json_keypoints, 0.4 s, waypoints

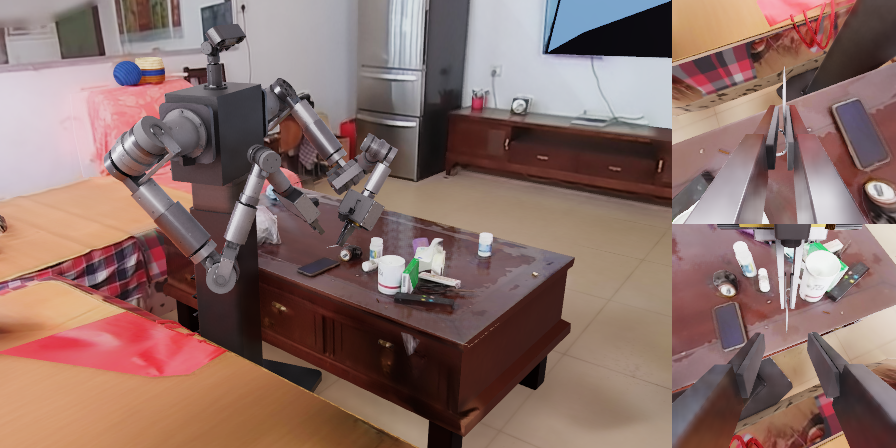R 329 -27 211, 39 44 -81, 76 -65 1, 35. L 384 30 155, -37 -43 -82, -75 66 0, 5. Camera 991 -1675 873, -32 88 -34, 94 34 0
{"right": {"points": [282.4, -79.9, 308.1, 308.4, -9.0, 210.9, 349.8, -44.7, 211.3]}, "left": {"points": [428.8, 81.4, 253.2, 374.4, 38.1, 154.5, 393.4, 21.4, 154.6]}}

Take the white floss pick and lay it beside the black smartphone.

{"right": {"points": [282.0, -80.0, 307.8, 308.4, -8.7, 211.0, 349.7, -44.9, 211.2]}, "left": {"points": [413.2, 147.9, 118.7, 368.6, 94.2, 20.6, 385.7, 83.8, 20.5]}}
